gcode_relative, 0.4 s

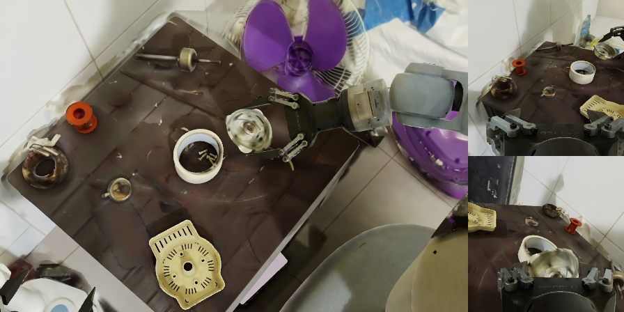R 422 -64 83, 63 64 -43, 77 -51 37, 80. L 431 315 154, 42 -71 -57, -86 -51 0, 103. Camera 166 228 951, 26 -26 -93, -71 -70 0

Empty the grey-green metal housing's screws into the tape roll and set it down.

T1 G91 G1 X-25.0 Y-38.3 Z-2.7 A6.3 B10.7 C-8.6 S62.5
T2 G91 G1 X0.0 Y0.0 Z0.0 A0.0 B0.0 C0.0 S103.4
